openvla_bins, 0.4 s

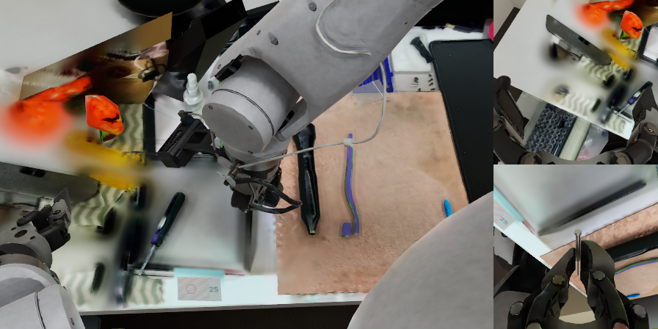R 12 51 853, 0 50 87, 50 -75 43, 5. L -265 59 680, -37 -35 86, 89 -38 23, 121. Camera 842, 0 -50 -87

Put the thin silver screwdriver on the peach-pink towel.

176 127 129 127 76 37 0 128 128 128 128 128 128 255
